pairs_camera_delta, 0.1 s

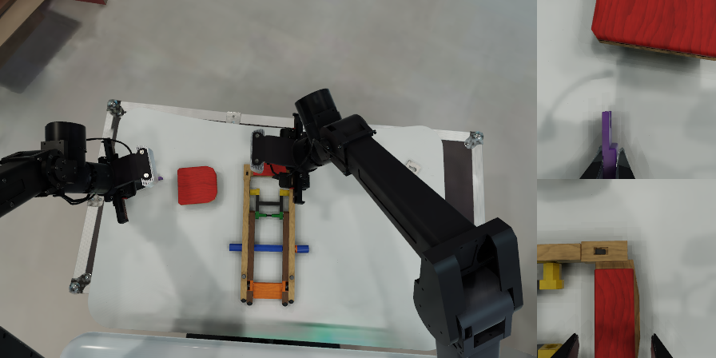R 20 -27 741, -49 17 86, 3 -98 21, 44. L -260 7 762, 48 6 87, 26 94 -21, 7. Camera 759, 0 -22 -98

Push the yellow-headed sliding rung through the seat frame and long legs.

R: position x=-1 y=+2 z=-4 rotation rx=+1.8 ry=-1.4 rz=-1.9 grip=+1 | L: position x=+0 y=-1 z=-4 rotation rx=+0.1 ry=-0.3 rz=+0.1 grip=-7
